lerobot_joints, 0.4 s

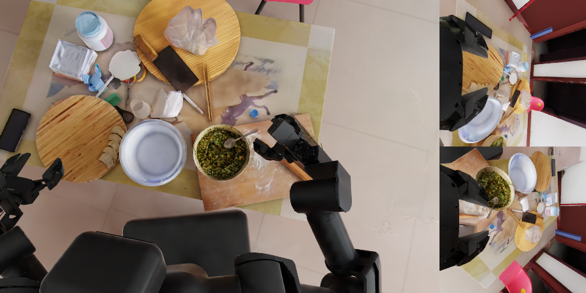R joints 23 -44 -25 -140 -8 59 52, 387 -328 243, 54 37 -76, 69 -71 15, 69. L joints 19 9 29 -154 -14 71 -56, 371 338 273, 79 -21 -58, -26 -96 -1, 82. Camera 193 -167 1152, 17 -2 -99, -10 -100 0
{"right_j1.pos": 22.8, "right_j2.pos": -44.4, "right_j3.pos": -24.8, "right_j4.pos": -140.3, "right_j5.pos": -7.7, "right_j6.pos": 59.5, "right_j7.pos": 51.5, "right_grip.pos": 83, "left_j1.pos": 18.8, "left_j2.pos": 9.3, "left_j3.pos": 28.9, "left_j4.pos": -153.8, "left_j5.pos": -14.1, "left_j6.pos": 71.4, "left_j7.pos": -56.3, "left_grip.pos": 100}

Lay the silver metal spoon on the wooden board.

{"right_j1.pos": 18.4, "right_j2.pos": -58.3, "right_j3.pos": -16.2, "right_j4.pos": -133.2, "right_j5.pos": -6.5, "right_j6.pos": 50.8, "right_j7.pos": 56.7, "right_grip.pos": 71, "left_j1.pos": 18.8, "left_j2.pos": 9.3, "left_j3.pos": 28.9, "left_j4.pos": -153.8, "left_j5.pos": -14.1, "left_j6.pos": 71.4, "left_j7.pos": -56.3, "left_grip.pos": 100}
